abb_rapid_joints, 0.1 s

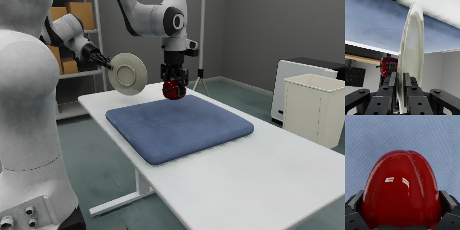R joints 11 17 17 -122 -7 138 -19, 501 19 139, -1 0 -100, 12 -99 0, 75. L joints 18 8 30 -143 -62 95 -79, 374 365 186, 39 -84 -37, 87 47 -14, 7. Camera 8 -799 436, 47 79 -38, 86 -51 0
T_ROB_R: MoveAbsJ [11.1,16.6,17.3,-122.3,-6.7,137.6,-19.1], vmax, fine, tool0;
T_ROB_R: g_MoveTo 74.7;
T_ROB_L: MoveAbsJ [18.3,8.4,30.4,-143.4,-61.8,94.9,-78.8], vmax, fine, tool0;
T_ROB_L: g_MoveTo 7.2;

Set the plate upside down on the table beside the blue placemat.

T_ROB_R: MoveAbsJ [12.0,21.5,16.5,-117.3,-8.4,137.4,-17.8], vmax, fine, tool0;
T_ROB_R: g_MoveTo 34.5;
T_ROB_L: MoveAbsJ [19.6,14.0,31.5,-139.1,-62.5,89.3,-102.2], vmax, fine, tool0;
T_ROB_L: g_MoveTo 0.0;
